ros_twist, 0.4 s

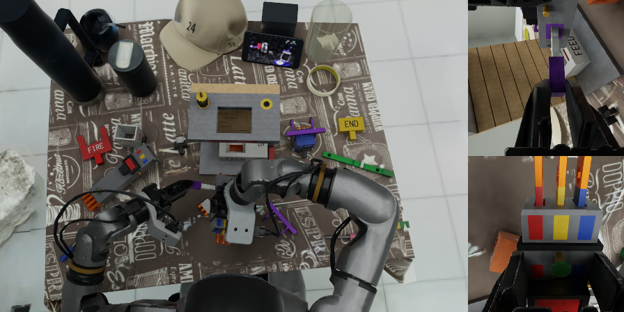R 197 38 125, -20 36 -91, 8 93 35, 44. L 246 113 142, 52 -74 -44, -24 37 -90, 12. Camera 103 1 873, 27 2 -96, 1 -100 -2

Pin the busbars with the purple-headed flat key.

right_twist: {linear: {x: 0.000, y: 0.000, z: 0.000}, angular: {x: 0.00, y: 0.00, z: 0.00}}
right_gripper: {position: 0.000}
left_twist: {linear: {x: -0.001, y: -0.025, z: -0.008}, angular: {x: 0.00, y: 0.00, z: 0.00}}
left_gripper: {position: 0.000}
